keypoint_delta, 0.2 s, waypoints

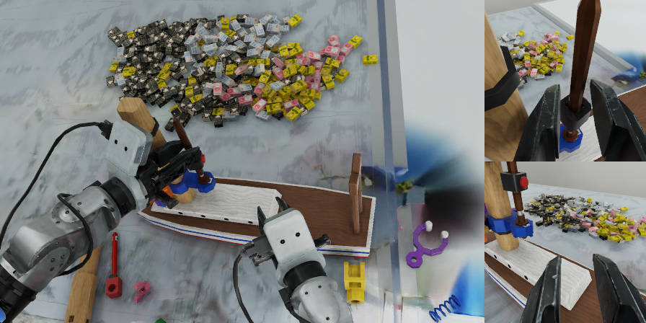R -89 595 333, -36 7 93, 93 0 36, 22. L -192 526 400, 64 27 72, 75 -1 -66, 20. Camera 717, -17 81 56, 98 21 0

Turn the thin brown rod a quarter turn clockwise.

R500500500496500498504500502 L510495494481502523467499519
